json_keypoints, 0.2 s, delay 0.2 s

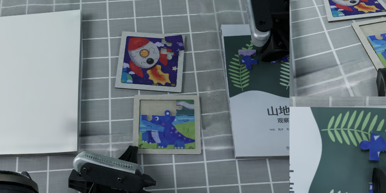R 384 -173 28, -2 29 -96, 100 5 -1, 6. L 210 50 14, 88 -23 -42, -26 -97 -1, 0. Camera -25 19 711, 43 2 -90, 1 -100 -2
{"right": {"points": [386.5, -206.9, 142.5, 370.4, -173.1, 27.7, 396.9, -171.9, 27.5]}, "left": {"points": [104.7, 77.4, 64.2, 207.4, 40.3, 13.6, 212.6, 59.6, 13.8]}}

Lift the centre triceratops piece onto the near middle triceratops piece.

{"right": {"points": [379.0, -202.2, 163.4, 356.9, -165.1, 48.0, 412.2, -169.3, 49.4]}, "left": {"points": [104.4, 77.3, 64.4, 207.2, 40.2, 13.7, 212.3, 59.5, 13.9]}}
